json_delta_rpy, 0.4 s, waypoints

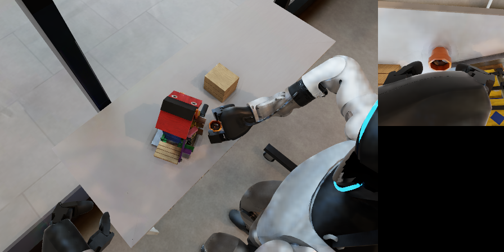R 279 -91 41, 51 1 -86, -2 100 -1, 52, tips -22 54 131, -25 114 125, -51 43 53. L 294 280 222, 27 -67 -69, 96 27 11, 25, tips 20 64 126, 15 90 124, 47 33 51. Camera 134 191 719, 28 -30 -91, -73 -68 0

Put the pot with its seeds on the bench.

{"right": {"position": {"x": 6.0, "y": -2.3, "z": -14.2}, "rotation": {"roll": -0.2, "pitch": 0.5, "yaw": -0.2}, "grip": 0.39, "thumb": {"thumb_x": 0.2, "thumb_y": 2.2, "thumb_z": -0.1}, "index": {"index_x": 0.2, "index_y": -0.8, "index_z": -0.1}}, "left": {"position": {"x": 0.0, "y": -0.1, "z": 0.0}, "rotation": {"roll": 0.0, "pitch": 0.0, "yaw": -0.1}, "grip": 0.31, "index": {"index_x": -0.3, "index_y": -0.8, "index_z": -0.3}}}
